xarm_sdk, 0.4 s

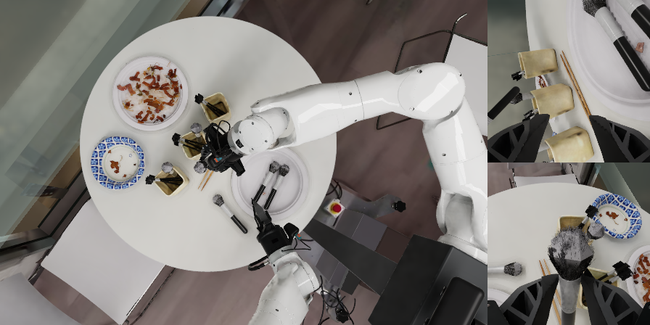R 573 -22 243, 37 51 -78, 90 -40 17, 18. L 395 22 120, 77 -47 -44, -28 37 -89, 36. Camera 457 -30 1112, 3 -5 -100, -87 -49 0
right.set_servo_cartesian([572.5, -21.8, 243.3, 167.8, -37.3, 73.5])
right.set_gripper_position(215)
left.set_servo_cartesian([395.3, 21.7, 119.8, -116.3, 9.0, -125.8])
left.set_gripper_position(427)

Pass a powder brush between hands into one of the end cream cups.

right.set_servo_cartesian([591.6, -59.5, 257.4, 167.2, -44.6, 71.1])
right.set_gripper_position(0)
left.set_servo_cartesian([375.3, 8.8, 112.8, -126.7, -3.8, -123.2])
left.set_gripper_position(405)
